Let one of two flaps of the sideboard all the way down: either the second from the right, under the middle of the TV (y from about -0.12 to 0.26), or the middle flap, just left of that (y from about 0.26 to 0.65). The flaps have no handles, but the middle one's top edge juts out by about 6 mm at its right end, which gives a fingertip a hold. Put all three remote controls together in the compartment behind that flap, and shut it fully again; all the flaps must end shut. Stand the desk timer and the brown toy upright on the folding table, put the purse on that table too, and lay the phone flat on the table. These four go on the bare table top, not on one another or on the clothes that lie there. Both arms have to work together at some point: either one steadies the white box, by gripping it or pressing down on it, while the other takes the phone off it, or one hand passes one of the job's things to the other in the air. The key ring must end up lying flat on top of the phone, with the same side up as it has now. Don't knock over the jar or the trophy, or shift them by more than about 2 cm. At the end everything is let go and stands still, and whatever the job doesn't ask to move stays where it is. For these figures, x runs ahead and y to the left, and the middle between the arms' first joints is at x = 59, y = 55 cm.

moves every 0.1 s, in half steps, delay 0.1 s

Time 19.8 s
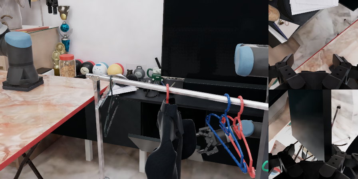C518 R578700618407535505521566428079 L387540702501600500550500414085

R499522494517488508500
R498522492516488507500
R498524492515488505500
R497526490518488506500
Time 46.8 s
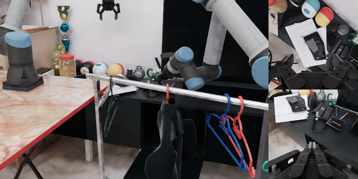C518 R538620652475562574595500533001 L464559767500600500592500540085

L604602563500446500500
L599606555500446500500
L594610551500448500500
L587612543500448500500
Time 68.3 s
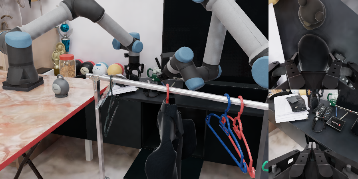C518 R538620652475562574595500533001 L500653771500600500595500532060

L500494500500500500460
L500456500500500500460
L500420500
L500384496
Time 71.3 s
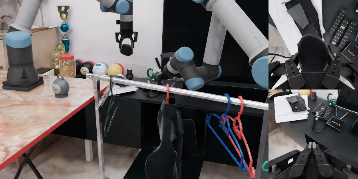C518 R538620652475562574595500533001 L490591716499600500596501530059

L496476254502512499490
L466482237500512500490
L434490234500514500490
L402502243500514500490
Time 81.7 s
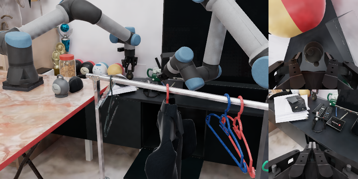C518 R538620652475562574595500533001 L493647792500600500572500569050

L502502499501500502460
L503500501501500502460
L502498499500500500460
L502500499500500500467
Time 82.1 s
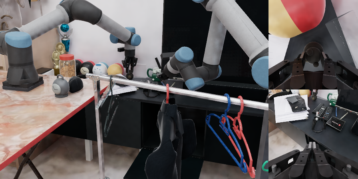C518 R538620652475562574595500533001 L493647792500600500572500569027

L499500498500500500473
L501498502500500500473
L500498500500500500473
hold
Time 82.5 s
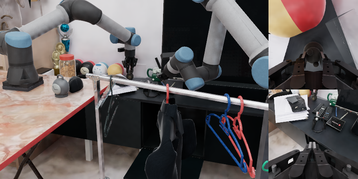C518 R538620652475562574595500533001 L493647792500600500572500569027

hold
hold
hold
L500462500
L500426500
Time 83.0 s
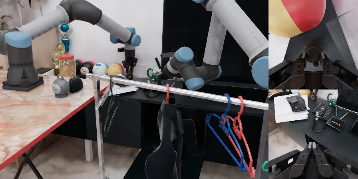C518 R538620652475562574595500533001 L493646792499600500572500569027

L502392492
L502386485
L501390460
L500398442
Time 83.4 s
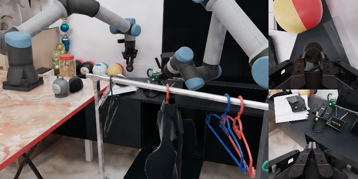C518 R538620652475562574595500533001 L493627789499600500572500569027

L501402425
L501402425
L503404423
L501406425
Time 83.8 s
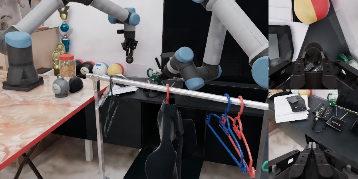C518 R538620652475562574595500533001 L493609775499600500572500569027

L500410427
L500412430
L502446457
L502476480
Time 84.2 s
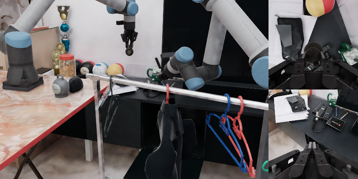C518 R538620652475562574595500533001 L493594763499600500572500569027

hold
hold
L507498484
L523494449500504500490
L545486393500510500490
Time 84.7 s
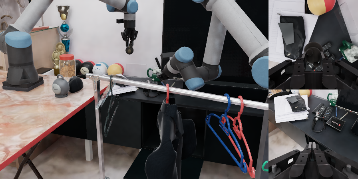C518 R538620652475562574595500533001 L494594760499600500572500569027

L562480336500516500490
L565476285500518500490
L555476244499522498490
L532476214499524498490
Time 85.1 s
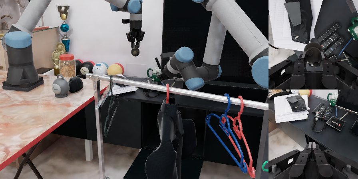C518 R538620652475562574595500533001 L505591724499600500579501561027

L502480196499528498490
L467488192502528499490
L432496200502530499490
L399506222502530499490
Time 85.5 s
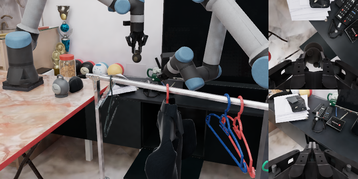C518 R538620652475562574595500533001 L501589668499600500589500545027

L373514252500530500490
L354522291499528498490
L349528329499526498490
L354532369499524498490
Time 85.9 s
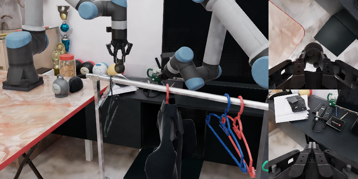C518 R538620652475562574595500533001 L475593628500600500596500528027

L368532402500520500490
L387530433500518500490
L415524456500512500490
L448516476500508500490
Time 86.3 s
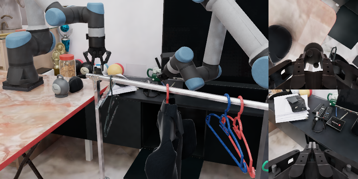C518 R538620652475562574595500533001 L453598613500600500599500517027

L479508489
L496502498
hold
hold
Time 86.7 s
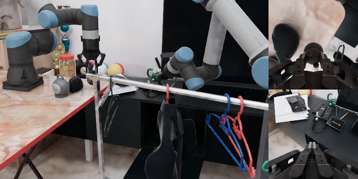C518 R538620652475562574595500533001 L451599612500600500599500516027

hold
L500512500
L500524500
L500532500
L500524500
L498518501
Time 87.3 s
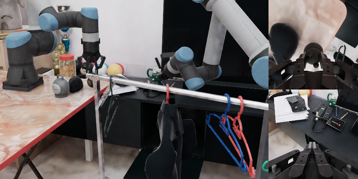C518 R538620652475562574595500533001 L451603612500600500599500516027

L498510501
L498508501
L498504501500500500523
L498504501500500500523
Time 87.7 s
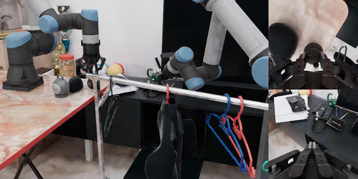C518 R538620652475562574595500533001 L451604612500600500599500516027

L498502501500500500523
L500502500500500500515
hold
hold
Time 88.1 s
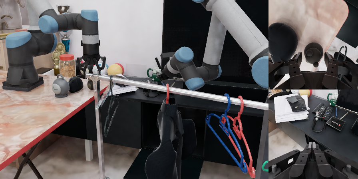C518 R538620652475562574595500533001 L451605612500600500599500516050

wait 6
L500464504
L500428507500502500500
L507404535500512500500
L512408563500522500500
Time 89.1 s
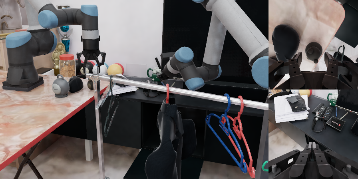C518 R538620652475562574595500533001 L451595614499600500599500513050

L517412586500526500506
L515412587499526498506
L514418585499526498508
L514420581499526498500
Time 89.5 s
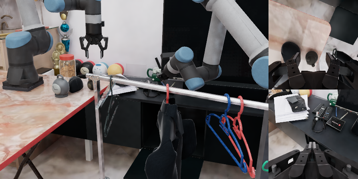C518 R538620652475562574595500533001 L453580629500600500600500496056

L509450549500516500500
L504476521500506500500
hold
L501496502
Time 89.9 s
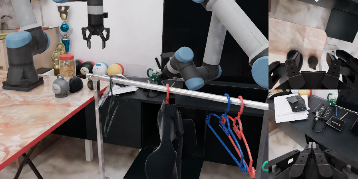C518 R538620652475562574595500533001 L454574635499600500599501489059

L503496501
L501496502
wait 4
L507498500
L526494508
L553488517
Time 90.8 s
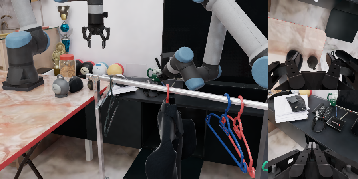C518 R538620652475562574595500533001 L456573636499600500599501489059

L581486533
L609488548500502500500
L630494568
L648506590
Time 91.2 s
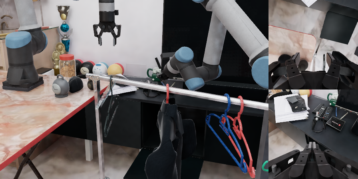C518 R538620652475562574595500533001 L474571644499600500599501489059

L657522615500502500500
L663542644
L658562671500504500500
L647586696
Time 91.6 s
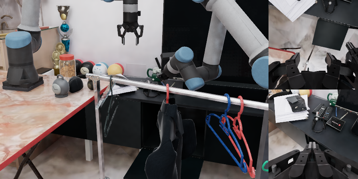C518 R538620652475562574595500533001 L503577669499600500599501487059

L627608716500504500500
L602628733
L574644741500504500500
L543656741
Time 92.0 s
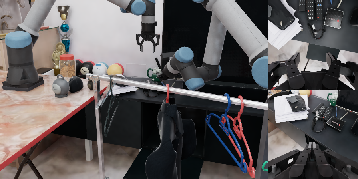C518 R538620652475562574595500533001 L523598710500600500599500485059

L514662730
L489662713500502500500
L472654688
L460638660
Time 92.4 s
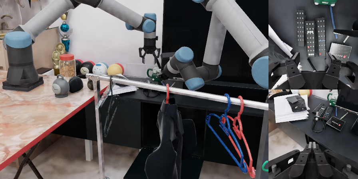C518 R538620652475562574595500533001 L523626750500600500599500484059

L457616629
L463590593500502500500
L475558555
L487528522
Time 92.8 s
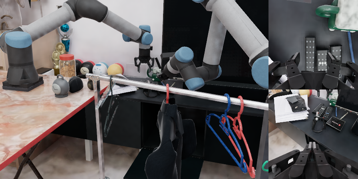C518 R538620652475562574595500533001 L517643769500600500599500483059

L496510505
L500506500
L500506500
L500506500
L499504498
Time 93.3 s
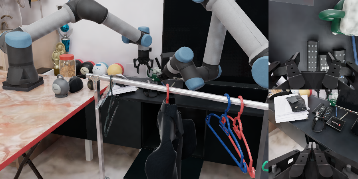C518 R538620652475562574595500533001 L516644770500600500599500483059

hold
hold
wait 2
L500512500
L499524503
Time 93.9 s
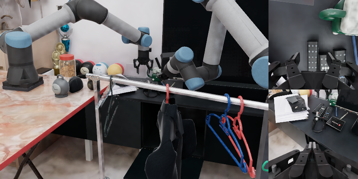C518 R538620652475562574595500533001 L516644770500600500599500483059

L498534504
L498532504
L498532501
L499532503
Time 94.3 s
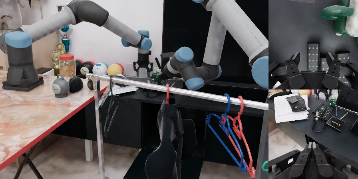C518 R538620652475562574595500533001 L516650770500600500599500483059

L501532502
L501532502
L500520500
L500518500
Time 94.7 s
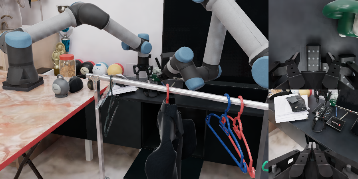C518 R538620652475562574595500533001 L516656770500600500599500483059

L500516500
L500516500
L501508502
hold
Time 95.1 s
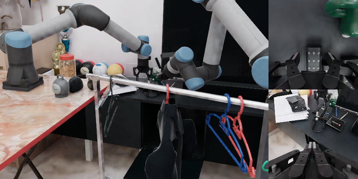C518 R538620652475562574595500533001 L516658770500600500599500483059

hold
L500502500500500500460
L500502500500500500460
L500500500500500500460
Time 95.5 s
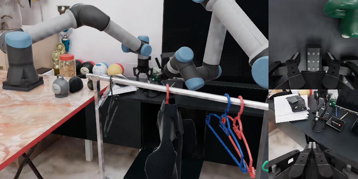C518 R538620652475562574595500533001 L516658771500600500599500483042

L500500500500500500460
L500500500500500500466
L500500500500500500466
L500500500500500500466
